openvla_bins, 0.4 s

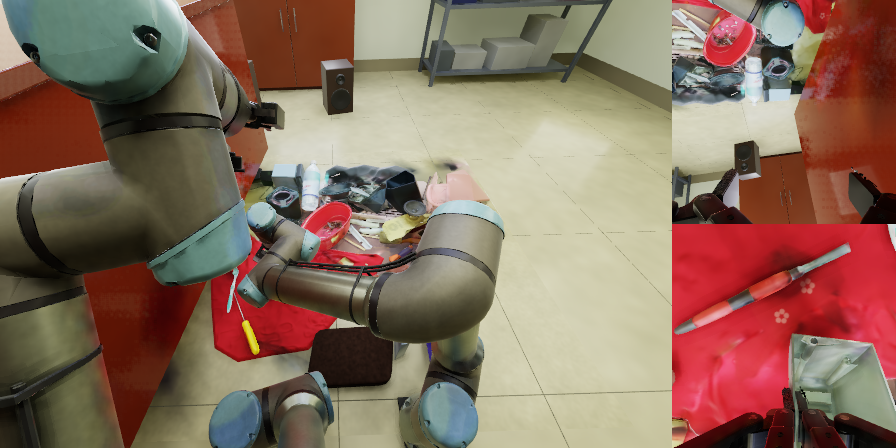R -182 112 940, 1 42 91, -87 -45 22, 4. L -159 -171 438, -12 -22 97, -99 -4 -13, 88. Camera 889, -2 -68 -73

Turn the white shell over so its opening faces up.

128 124 131 56 104 193 0 128 128 128 128 128 128 255
